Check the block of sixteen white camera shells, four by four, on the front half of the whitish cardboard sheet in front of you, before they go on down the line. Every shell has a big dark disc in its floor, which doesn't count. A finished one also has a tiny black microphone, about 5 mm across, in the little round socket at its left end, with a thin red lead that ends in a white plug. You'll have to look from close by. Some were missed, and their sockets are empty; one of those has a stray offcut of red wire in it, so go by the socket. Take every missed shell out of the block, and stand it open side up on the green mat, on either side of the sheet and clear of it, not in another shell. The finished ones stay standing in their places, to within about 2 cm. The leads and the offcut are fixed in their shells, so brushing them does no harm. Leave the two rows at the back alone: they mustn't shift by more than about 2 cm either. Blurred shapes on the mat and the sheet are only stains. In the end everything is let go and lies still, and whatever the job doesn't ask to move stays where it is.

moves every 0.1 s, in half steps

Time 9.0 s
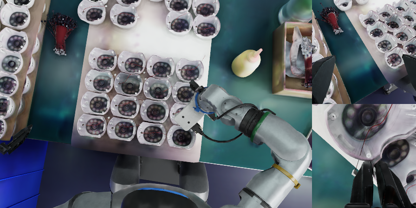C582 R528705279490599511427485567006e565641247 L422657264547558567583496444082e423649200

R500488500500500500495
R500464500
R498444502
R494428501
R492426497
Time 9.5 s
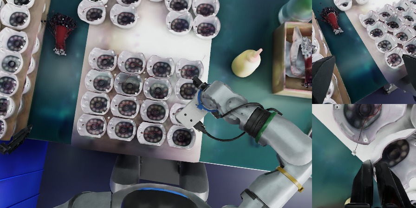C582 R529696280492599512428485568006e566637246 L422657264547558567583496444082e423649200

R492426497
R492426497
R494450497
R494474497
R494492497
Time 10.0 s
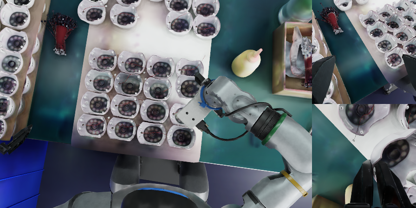C582 R529686279491599512428486567006e566632244 L422657264547558567583496444082e423649200

R494494501
R496494500
R496494500
R496494500
R498496502
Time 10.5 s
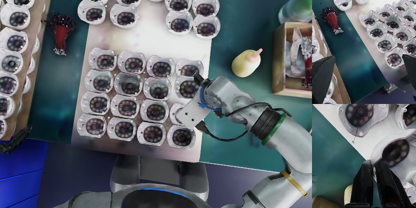C582 R528685279490599511427485567006e567632244 L422657264547558567583496444082e423649200

hold
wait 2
R517508507500506502495e507504493
R560528519502518504495e524514480
R616554524502532504495e541524462
R664572514500538500495e548528450
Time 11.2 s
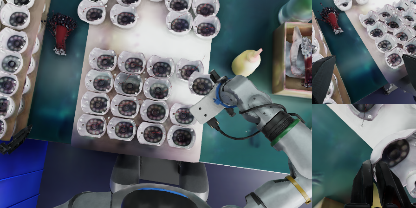C582 R540691281489599513438483576006e571634240 L422657264547558567583496444082e423649200

R670572496499534494495e542522448
R631552483499522494495e529514461
R567528486500510496495e512506481
R524512494
R506508496
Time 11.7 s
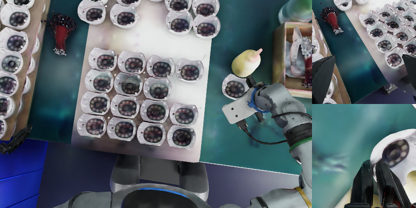C582 R560698280492599514448484584006e576636233 L422657264547558567583496444082e423649200

R504506496
R504506496
R504506496
R504506496
R502504496
hold
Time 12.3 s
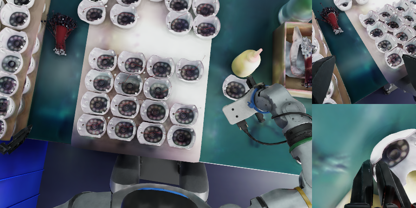C582 R560699280493599514448484584006e576637233 L422657264547558567583496444082e423649200

hold
hold
hold
R502508500
R502514500498500498495
R502522502
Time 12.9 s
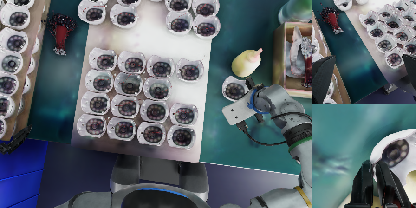C582 R560700279493599513448485584006e576637234 L422657264547558567583496444082e423649200

R500526504
R502526502
R502522502
R502516504
R502512504
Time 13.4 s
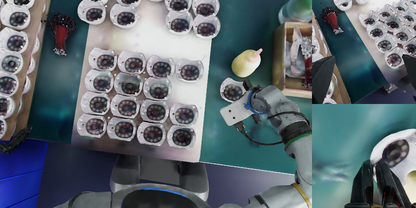C582 R560705279493599512447486584006e575640235 L422657264547558567583496444082e423649200

R502506502
R502504502
R500502502502500500514
R500500502502500500513
R500496500500500500511
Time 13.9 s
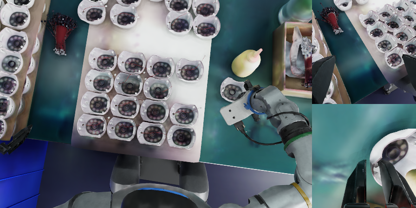C582 R561706280493599514448485584017e575640235 L422657264547558567583496444082e423649200

R502492498
R502478496
R502464496
R498446498
R492436501
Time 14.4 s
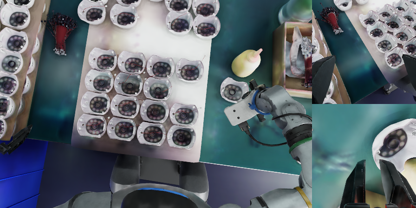C582 R563699279496599514448486584018e576637233 L422657264547558567583496444082e423649200

R490454501
R490478499
R492494501
R494494503
R494494503
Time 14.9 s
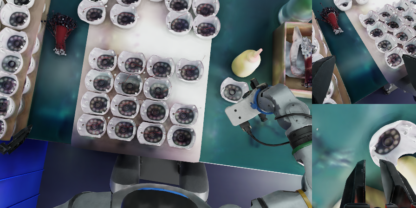C582 R562696279495599513447486584018e576635232 L422657264547558567583496444082e423649200

R494494503
R496496502
R498496502
hold
hold
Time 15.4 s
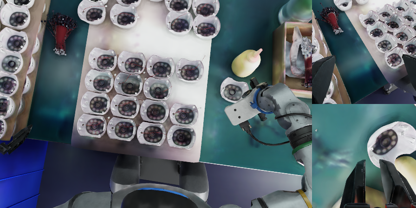C582 R561695279494599513447486584018e576635232 L422657264547558567583496444082e423649200

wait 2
R492502505e498502504
R467504515500496502500e490504519
R430504526502492504500e479506536
R394506533503488506500e464508553
R372510529500488504500e451510562
R355510518500484504500e440508567
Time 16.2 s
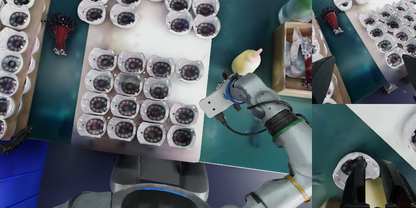C582 R541696285489598514440482578018e569636242 L422657264547558567583496444082e423649200

R354506504500486500500e429506562
R361506490500486498500e424502555
R374508479500486496500e422502547
R399508474499488494500e429498534
R426508474499490492500e442500525
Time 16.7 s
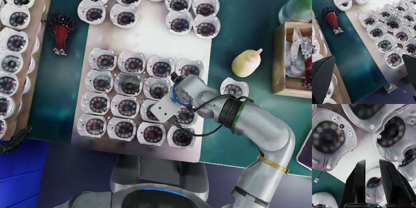C582 R513697283488598512431483570018e554637253 L422657264547558567583496444082e423649200

R456506482499494494500e461500513
R481504492e482500506
R496500496
hold
hold
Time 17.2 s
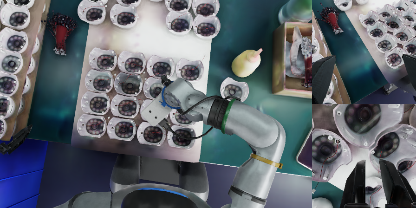C582 R507697281489599511430484569018e549637254 L422657264547558567583496444082e423649200

hold
hold
R500510500502496498500
R498518500504494496500
R498524502504494498500
R498526504
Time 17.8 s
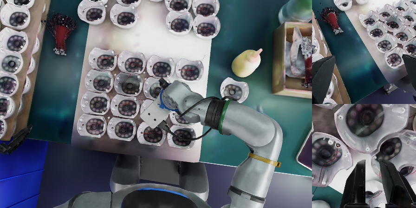C582 R507699280490599512427485567018e548638255 L422657264547558567583496444082e423649200

R501526506
R499524506
R501522506
R500520504
R500514504
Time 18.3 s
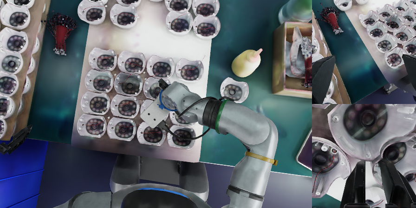C582 R506704280490599512427485567018e547641255 L422657264547558567583496445082e423649200

R500510504
R500508504500500500495
R500508502500500500495
R500504500500500500492
R500502500500500500493
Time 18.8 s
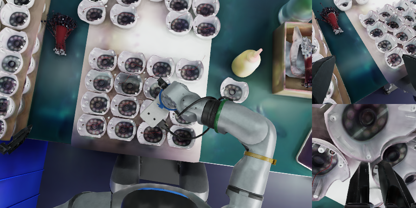C582 R506705281490599512428485567011e547641255 L422657264547558567583496444082e423649200

R502496500500500500495
R502490500500500500495
R500466500500500500495
R498446500502500500495
R496430498500500500495
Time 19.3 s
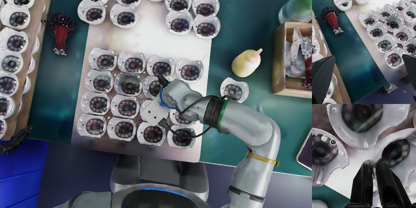C582 R507699282491599513427485567006e548638255 L422657264547558567583496444082e423649200

R496428496498500500495
R496452496498500502505
R496478496
R498494496
R498496498
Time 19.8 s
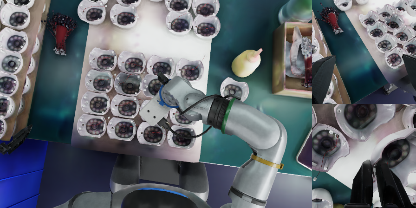C582 R507692281491599513427485567006e549633254 L422657264547558567583496445082e423649200

R498498498
R498498498
hold
hold
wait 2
R506498503e504498500
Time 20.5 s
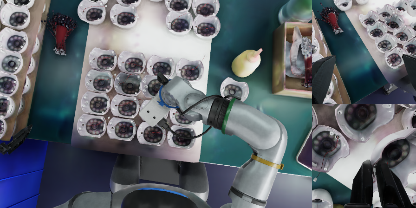C582 R506691281491599512427485567006e549633254 L422657264547558567583496445082e423649200

R523498510504498498500e514494495
R548496516508498495500e529490487
R576496520509498493500e546484478
R598496518511496491500e558480469
R613498508509494491500e565478458
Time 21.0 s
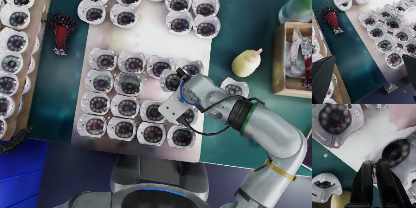C582 R521690284493598518428483567006e558630249 L422657264547558567583496445082e423649200

R622500492507492489500e568478448
R626504473501492492500e567480436
R620508454497494494500e564484428
R611512436494494497500e558486423
R596514422490496501500e547490420
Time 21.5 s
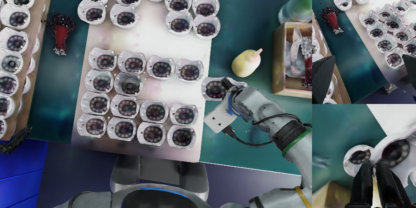C582 R548689277496598520428484567006e572626234 L422657264547558567583496445082e423649200

R577518413486496505500e538494423
R559520413487496507500e530498429
R539518420487496507500e521500440
R524516434489496507500e514502453
R512514455490496505500e508502471
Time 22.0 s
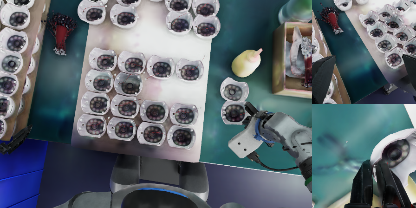C582 R559690262491599514429484568006e578625220 L422657264547558567583496445082e423649200

R506512473494498503500e503502488
R503510486
R501508490
R501508492
R501508492
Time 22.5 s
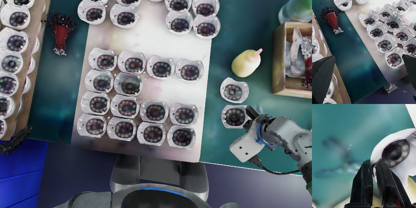C582 R559691261490599513428484568006e579626218 L422657264547558567583496445082e423649200

R501508494
R501506494
R502504496
hold
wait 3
R500512500
